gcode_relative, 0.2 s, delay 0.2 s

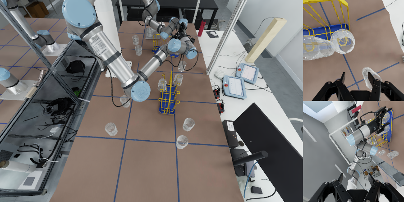R 545 -76 507, -30 95 5, -49 -11 -86, 88. L 649 131 156, 3 -1 -100, 90 -42 4, 79. Camera 403 -1122 1004, -2 57 -82, 100 5 1

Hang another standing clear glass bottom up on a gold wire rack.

T1 G91 G1 X0.0 Y0.0 Z0.0 A0.0 B0.0 C0.0 S87.7
T2 G91 G1 X0.1 Y-5.3 Z-1.9 A-0.2 B0.0 C-0.2 S78.9
